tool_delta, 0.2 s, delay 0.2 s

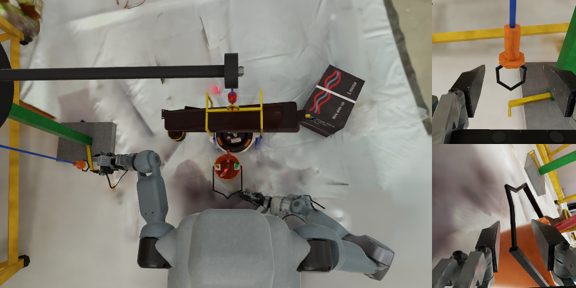R 24 1449 28, -91 34 24, -20 -87 45, 34. L -633 1265 161, -94 33 1, 1 0 100, 58. Camera 1591, -6 98 19, 100 6 0

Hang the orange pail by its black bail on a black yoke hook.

R498498501500500500499 L500500500500500500501
